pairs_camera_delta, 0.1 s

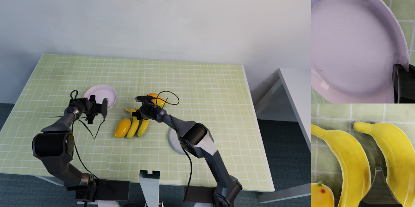R -53 69 1040, -8 22 97, 100 -2 9, 49. L -315 41 1001, 0 15 99, -5 99 -15, 4. Camera 952, 2 -53 -85

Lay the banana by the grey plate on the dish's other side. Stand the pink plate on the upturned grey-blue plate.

R: position x=-1 y=+1 z=+12 rotation rx=+1.0 ry=-0.1 rz=+0.0 grip=-43 | L: position x=+0 y=+0 z=+0 grip=-4
